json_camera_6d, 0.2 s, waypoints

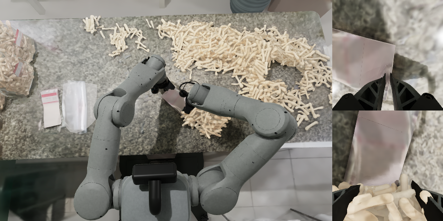R 124 -47 1074, -10 6 99, 47 -88 10, 82. L 3 -118 1112, 24 30 92, -84 -42 35, 10. Camera 1082, 0 -23 -97
{"right": {"position": [0.124, -0.047, 1.074], "rotation": [-0.876, -0.480, -0.056, 0.473, -0.875, 0.104], "gripper": 0.082}, "left": {"position": [0.003, -0.118, 1.112], "rotation": [-0.496, 0.855, -0.151, -0.835, -0.422, 0.353], "gripper": 0.010}}

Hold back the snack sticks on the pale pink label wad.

{"right": {"position": [0.124, -0.047, 1.074], "rotation": [-0.876, -0.479, -0.058, 0.472, -0.875, 0.105], "gripper": 0.082}, "left": {"position": [-0.012, -0.126, 1.114], "rotation": [-0.504, 0.851, -0.148, -0.836, -0.437, 0.333], "gripper": 0.000}}
